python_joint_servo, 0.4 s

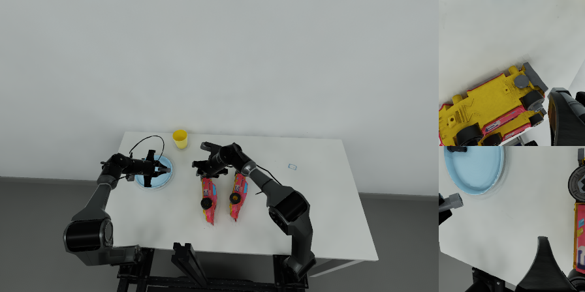R joints 41 112 -95 22 58 29, 311 54 180, 8 46 -88, 5 -89 -46, 37. L joints 8 83 -56 -42 54 -53, 324 223 179, 37 -50 -78, 89 -4 45, 14. Camera -134 -39 1023, 57 3 -82, 5 -100 -1
right.servo_j([0.713, 1.949, -1.654, 0.375, 1.013, 0.509])
right.gripper.move(0.037)
left.servo_j([0.141, 1.450, -0.973, -0.734, 0.950, -0.917])
left.gripper.move(0.014)

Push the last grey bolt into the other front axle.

right.servo_j([0.638, 1.894, -1.585, 0.627, 1.051, 0.454])
right.gripper.move(0.039)
left.servo_j([0.155, 1.246, -0.763, -1.033, 0.949, -0.794])
left.gripper.move(0.000)
